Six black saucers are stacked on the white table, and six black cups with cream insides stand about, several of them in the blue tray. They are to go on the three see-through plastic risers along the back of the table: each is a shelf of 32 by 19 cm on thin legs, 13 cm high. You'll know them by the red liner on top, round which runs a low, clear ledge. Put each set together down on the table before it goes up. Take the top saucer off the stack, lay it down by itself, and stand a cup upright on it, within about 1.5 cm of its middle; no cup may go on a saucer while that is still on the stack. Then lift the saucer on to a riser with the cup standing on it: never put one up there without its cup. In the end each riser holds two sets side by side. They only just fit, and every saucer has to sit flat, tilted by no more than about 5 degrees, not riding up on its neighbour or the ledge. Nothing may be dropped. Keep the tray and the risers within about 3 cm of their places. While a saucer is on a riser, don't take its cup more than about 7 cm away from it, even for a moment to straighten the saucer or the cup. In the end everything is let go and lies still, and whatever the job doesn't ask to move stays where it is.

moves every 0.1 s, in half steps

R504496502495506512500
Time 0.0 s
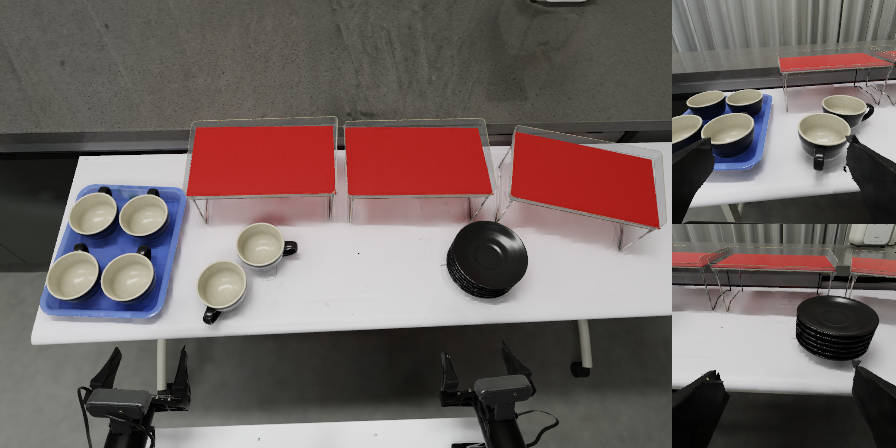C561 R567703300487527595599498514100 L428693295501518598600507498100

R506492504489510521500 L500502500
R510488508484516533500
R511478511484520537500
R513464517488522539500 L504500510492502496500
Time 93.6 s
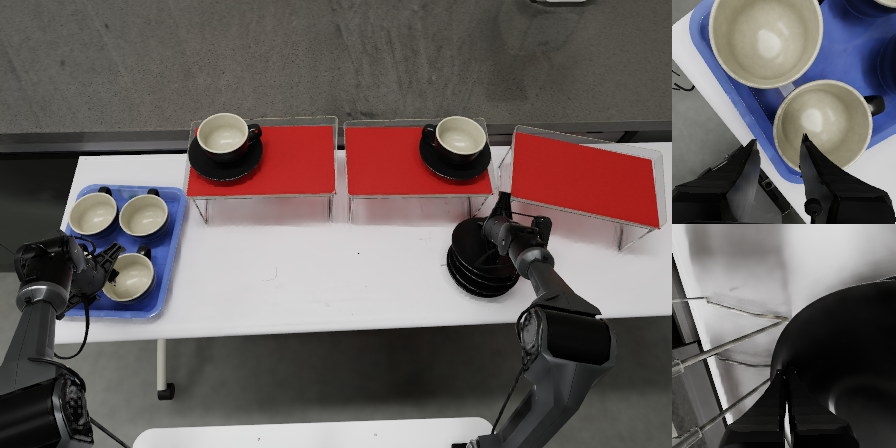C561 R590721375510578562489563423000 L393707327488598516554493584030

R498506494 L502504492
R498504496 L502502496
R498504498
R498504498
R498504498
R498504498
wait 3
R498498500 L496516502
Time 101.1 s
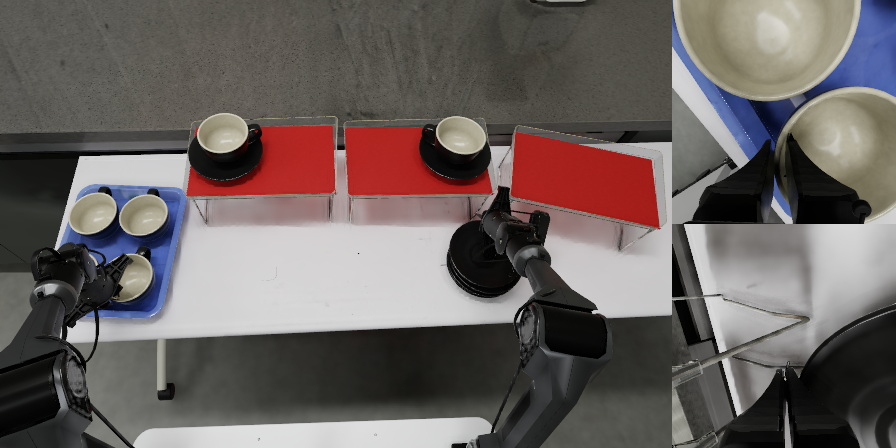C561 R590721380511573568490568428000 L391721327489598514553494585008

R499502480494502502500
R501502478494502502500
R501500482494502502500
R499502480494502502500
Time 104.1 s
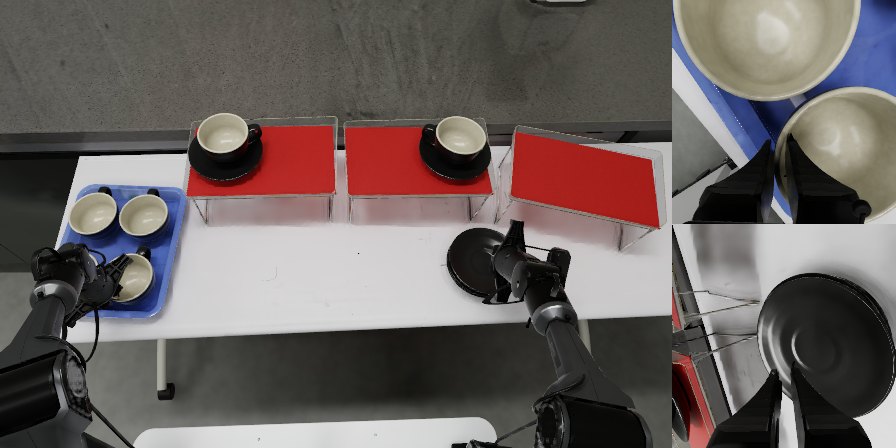C561 R585706348510578562489563423008 L391721327489598514553494585008

R481502429508498498500
R483504431514498499500
R485506435516498497500
R485508441516498497500
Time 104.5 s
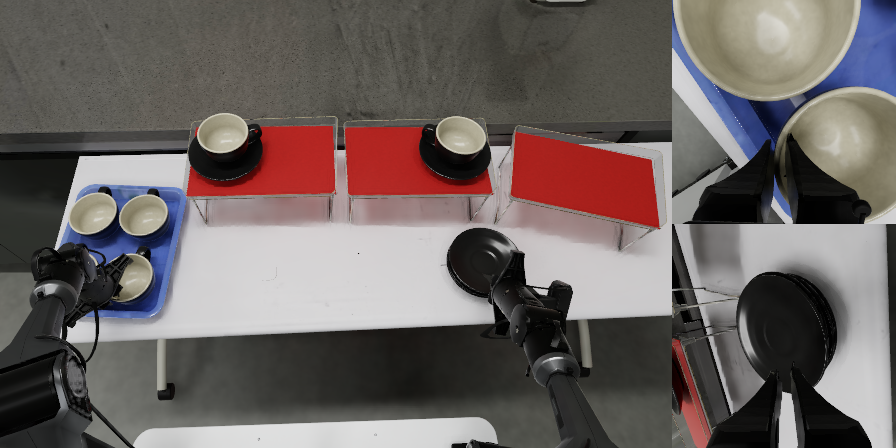C561 R582706334511574567489568427008 L391721327489598514553494585008

R490508463514498499500
R491520480508498498507
R494530490504498498507
R496534492
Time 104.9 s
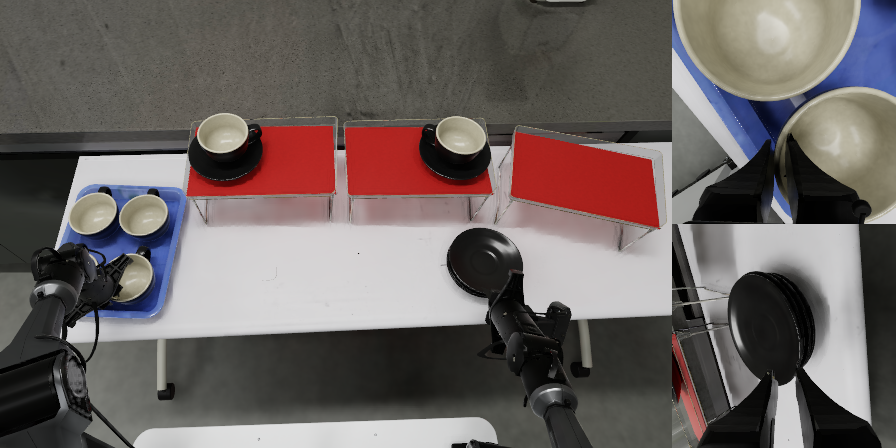C561 R581708327511571570490571430015 L391721327489598514553494585008

R496532496
R496524502
R497520512
R499520518498498500500
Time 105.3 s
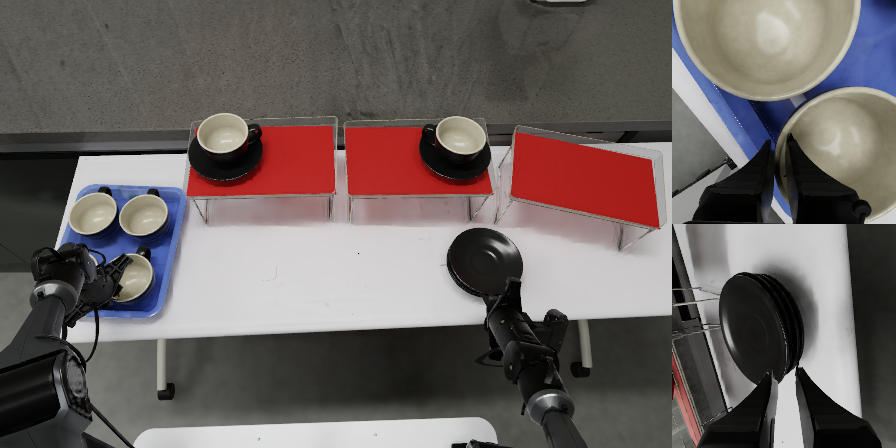C561 R581711326511570570489571431015 L391721327489598514553494585008

R499524520
R499528522494498500500
R499526524494498500500
R499522522
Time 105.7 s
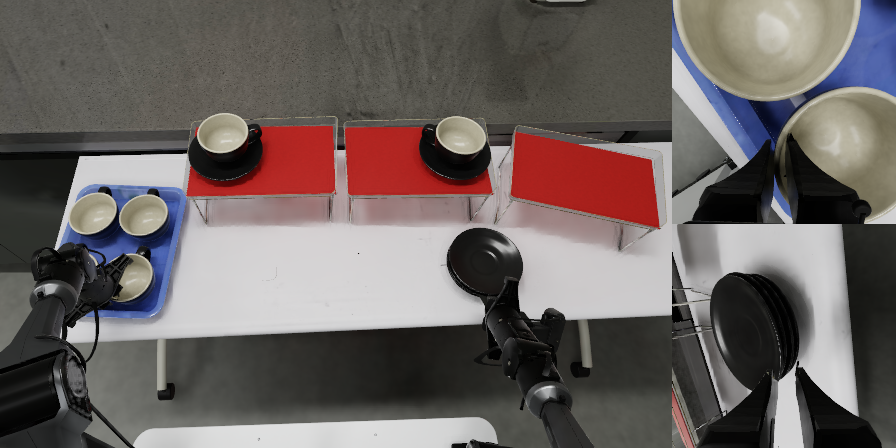C561 R581713326511572568489569429015 L391721327489598514553494585008

R499514522
R497508520
R497508520
R497508518
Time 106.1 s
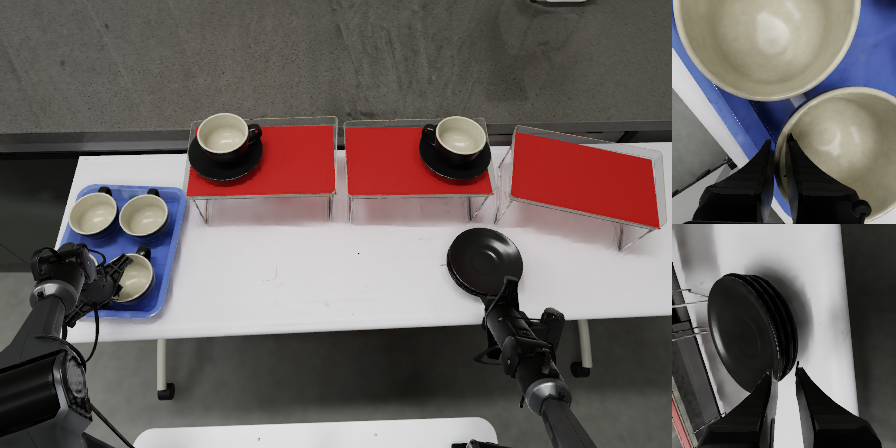C561 R582714327511573568489569428015 L391721327489598514553494585008

R497506518
R497504514
R500502510
R500502504
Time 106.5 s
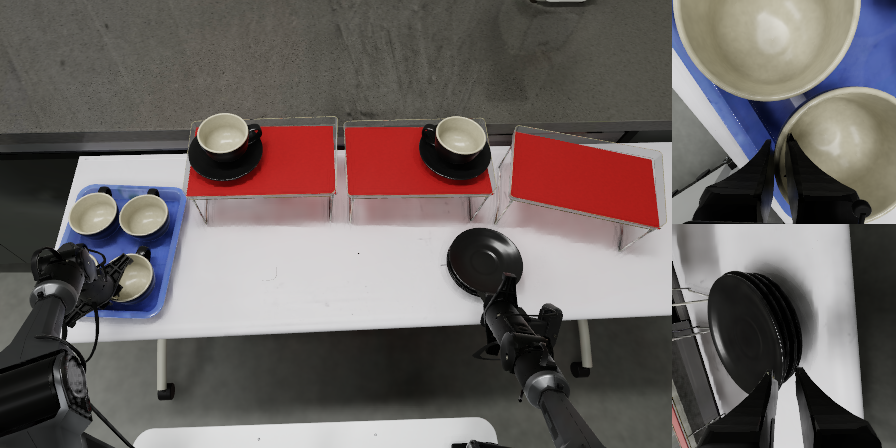C561 R581715329511573568490569428015 L391721327489598514553494585008

hold
hold
hold
R502508508496500500500
R503516516494500502500
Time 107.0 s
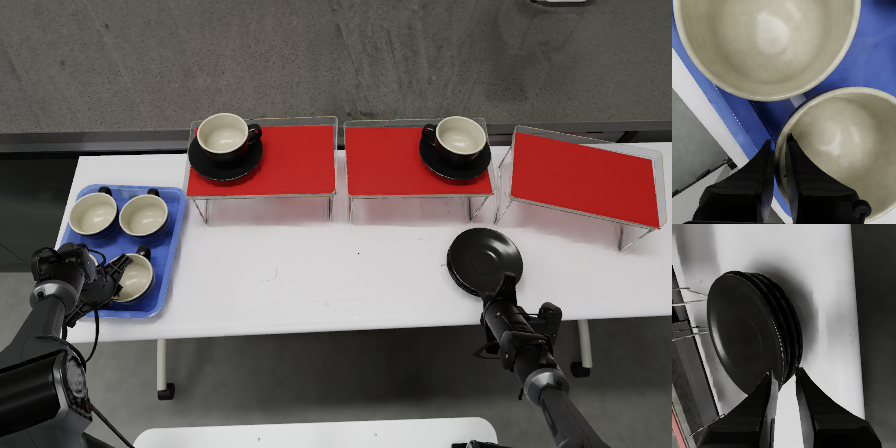C561 R582716330511573567490568427015 L391721327489598514553494585008

R503520520492500502500
R505522520492500502500
R503520518492500502500
R503516516494500502500
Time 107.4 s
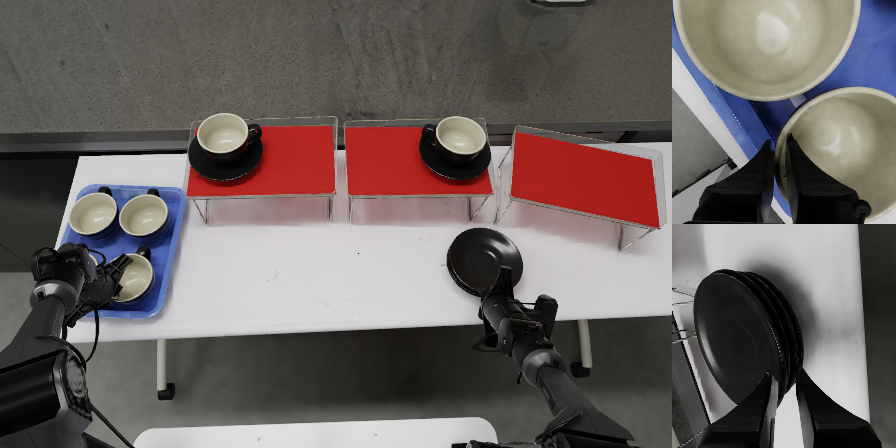C561 R582719333510577564490564424015 L391721327489598514553494585008

R501514512494500502500
R502514510
R502508506
hold
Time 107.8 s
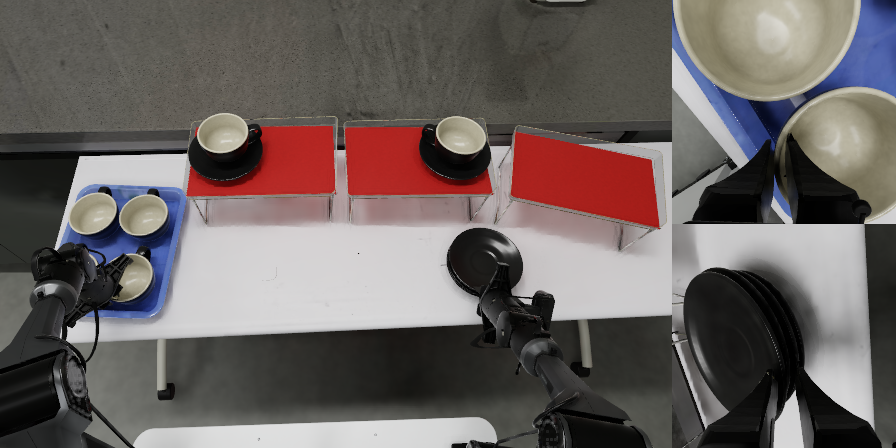C561 R582722335510578562490562423015 L391721327489598514553494585008

hold
hold
R500498498500500500485
R500498498500502500485
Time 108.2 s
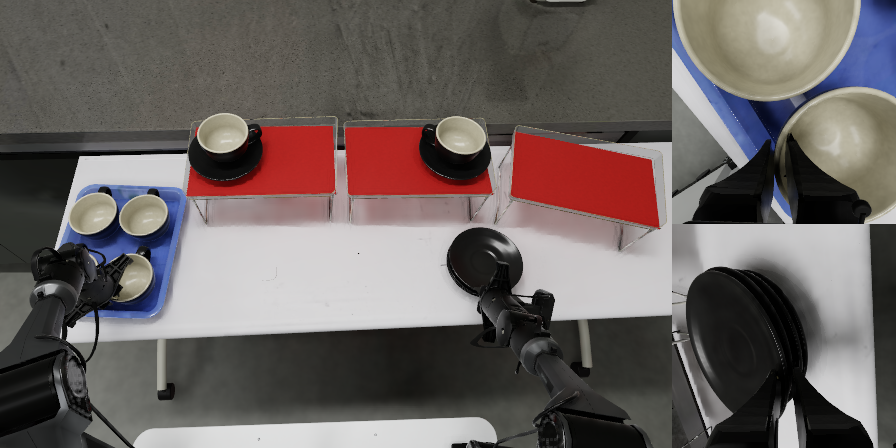C561 R582721335510578562490563423009 L391721327489598514553494585008

R500500496498502502491
R500500494498502502492
R500502494498502502492
R500502494
R500502494
R500486496504500500492
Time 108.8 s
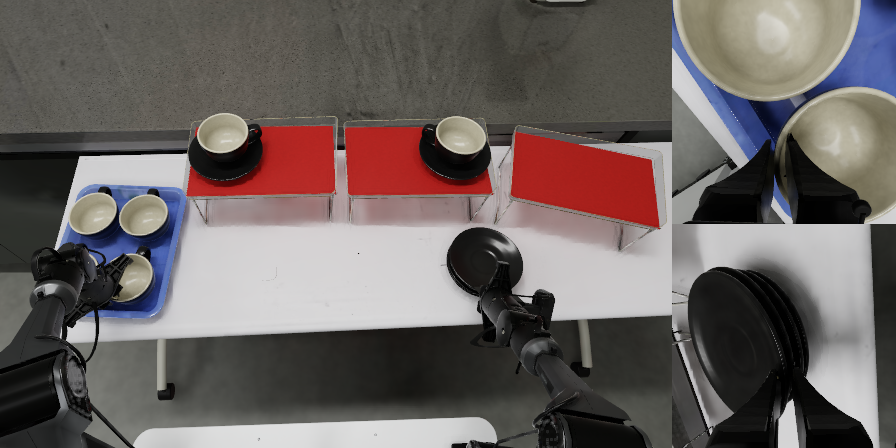C561 R582721335510577563490563423009 L391721327489598514553494585008

R500472496510500498492
R500458496516500497492
R500452494520500497493
R500448500522500495493
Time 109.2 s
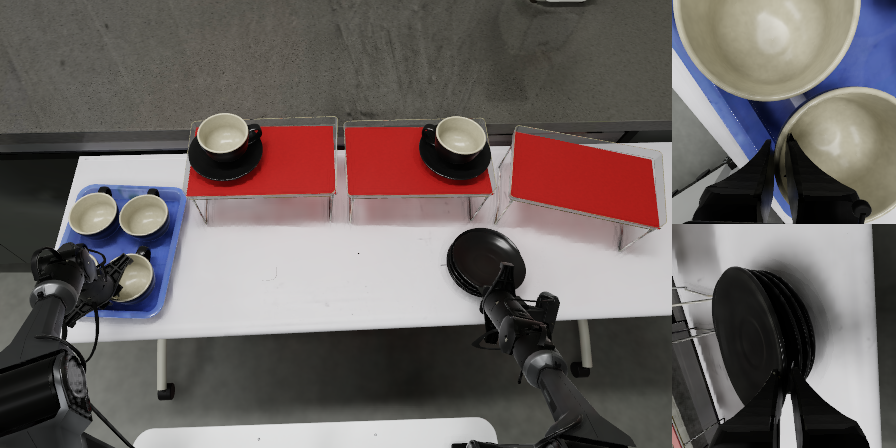C561 R582716334510574566490567427007 L391721327489598514553494585008

R502452504522500495494
R502462508518500495494
R503468514516500497494
R503474516514500497494
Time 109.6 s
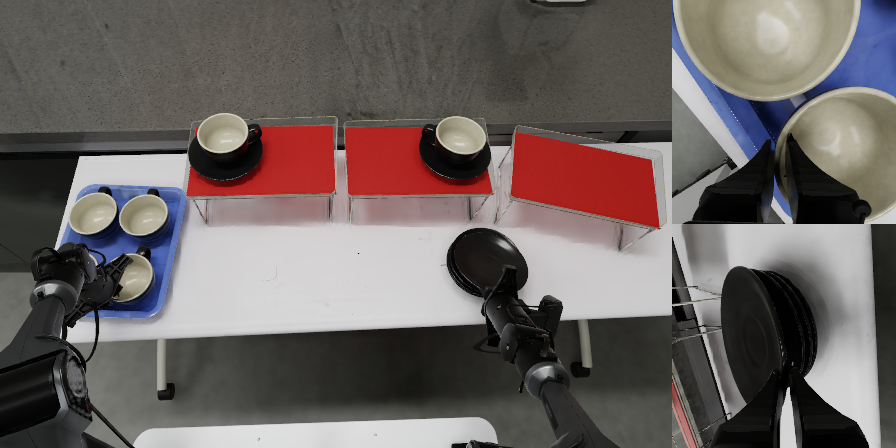C561 R582713332511571569490570429006 L391721327489598514553494585008

R503476516514500497494
R503476518512500497494
R503476518514500497494
R503478518512500497494
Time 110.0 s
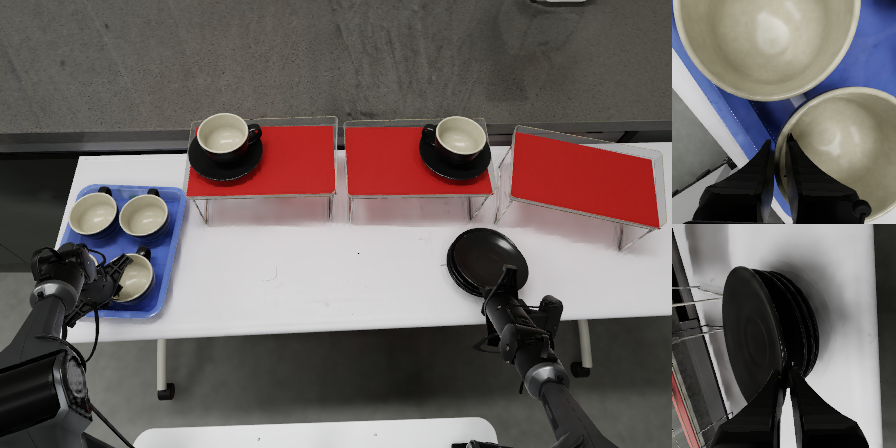C561 R582713333511570571490571431006 L391721327489598514553494585008

R503480514510500496494
R502488510506500498494
R502492506
R500494504
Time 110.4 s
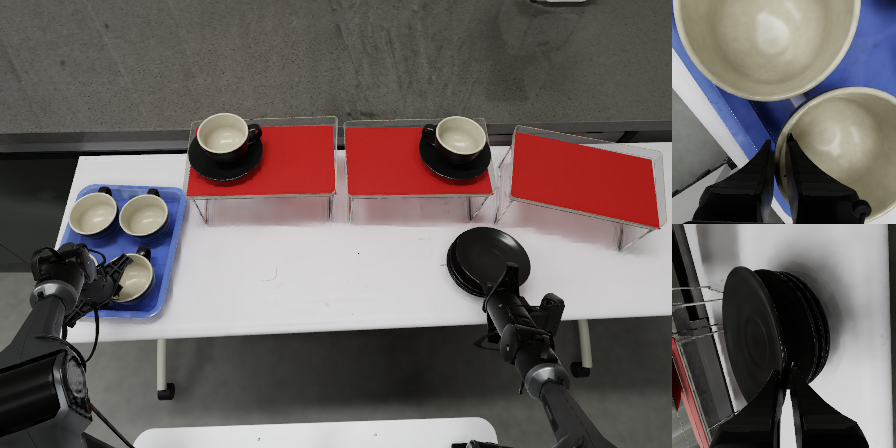C561 R582711334511568573490574433006 L391721327489598514553494585008

R500496504
R500496502
hold
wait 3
R476500501506490498494
